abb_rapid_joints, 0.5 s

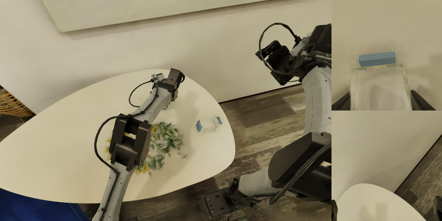R joints -40 87 88 -41 -24 27, 367 -454 290, 79 -14 -59, -54 -61 -58, 97. L joints -38 146 127 -43 -28 -39, 516 -77 39, 62 12 -78, 15 -99 -3, 54. Camera 12 27 701, 52 -14 -84, -27 -96 0
T_ROB_R: MoveAbsJ [-40.5,87.1,87.5,-40.9,-23.9,26.9], vmax, fine, tool0;
T_ROB_R: g_MoveTo 96.6;
T_ROB_L: MoveAbsJ [-38.2,146.2,126.9,-42.6,-28.4,-39.3], vmax, fine, tool0;
T_ROB_L: g_MoveTo 53.9;

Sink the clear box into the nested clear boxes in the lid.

T_ROB_R: MoveAbsJ [-35.2,90.6,83.3,-24.9,-32.5,37.0], vmax, fine, tool0;
T_ROB_R: g_MoveTo 98.0;
T_ROB_L: MoveAbsJ [-37.9,130.4,113.8,-35.5,-25.4,-40.6], vmax, fine, tool0;
T_ROB_L: g_MoveTo 47.8;
